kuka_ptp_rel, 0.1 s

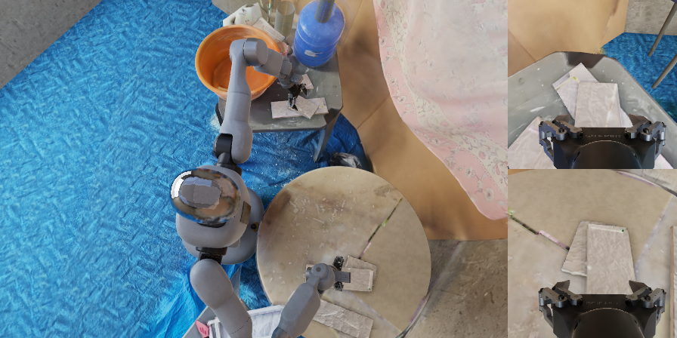R joints 9 47 -71 100 121 -18 54, 571 -158 105, 54 3 -84, 8 -100 1, 101. L joints 51 16 55 -78 -79 -16 29, 265 685 66, 51 -10 -86, -34 -93 -10, 102. Camera 133 -81 1532, -4 23 -97, 98 18 0

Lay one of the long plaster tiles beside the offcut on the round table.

R: PTP_REL {A1 -0.47, A2 -0.72, A3 0.00, A4 -0.05, A5 -0.86, A6 -0.10, A7 -0.93}
R: GRIP(101.6)
